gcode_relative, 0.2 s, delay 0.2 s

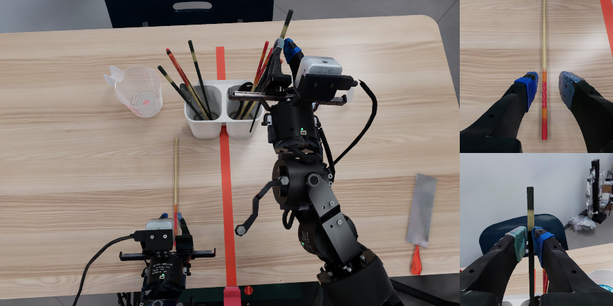R 425 -85 313, 100 1 1, 1 -97 -23, 5. L 222 108 54, 85 -2 -53, -1 -100 2, 21. Camera 140 7 754, 28 -2 -96, -5 -100 1

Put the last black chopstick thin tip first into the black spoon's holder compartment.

T1 G91 G1 X5.0 Y1.8 Z-0.6 A-0.4 B-2.5 C-0.7 S0.0
T2 G91 G1 X-7.2 Y2.6 Z-4.0 A0.5 B1.7 C0.1 S22.2
